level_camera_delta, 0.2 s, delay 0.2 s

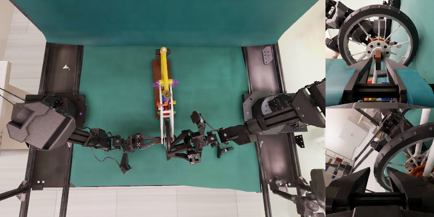R 39 647 -18, -95 18 -27, -3 79 61, 29. L -13 708 24, 100 2 7, -1 100 -3, 20. Camera 793, 2 97 22, 100 -2 0

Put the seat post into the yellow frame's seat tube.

R515497504500500500500 L488500500499500500501
